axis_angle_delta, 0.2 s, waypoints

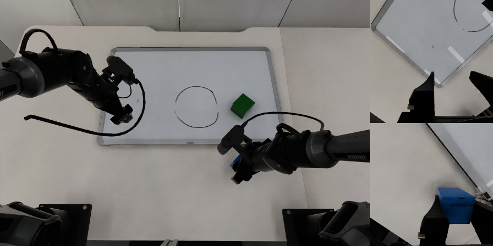R 161 -155 18, 9 10 -99, 73 -69 0, 48. L 287 191 111, 12 -12 -98, -70 -72 0, 80. Camera 16 7 645, 40 1 -92, 1 -100 0

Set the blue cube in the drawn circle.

right position: 0.4 0.2 6.1; rotation: -0.73 0.57 -0.39 0.4; gripper: 0.4
left position: 0.0 0.0 0.0; gripper: 8.0
